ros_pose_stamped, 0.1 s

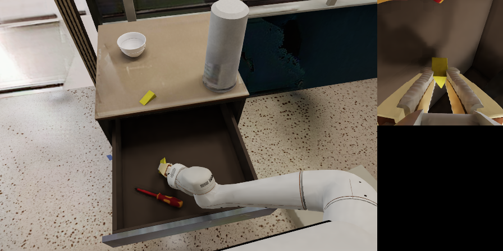R 542 59 -180, 64 45 -63, 16 71 68, 16. Camera 152 48 669, 56 -13 -82, -23 -97 0
pose: {position: {x: 0.5417, y: 0.0595, z: -0.1797}, orientation: {x: 0.200, y: 0.879, z: 0.323, w: 0.288}}
gripper: {position: 0.0161}

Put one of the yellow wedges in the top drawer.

pose: {position: {x: 0.5408, y: 0.0606, z: -0.1845}, orientation: {x: 0.202, y: 0.879, z: 0.326, w: 0.284}}
gripper: {position: 0.0000}
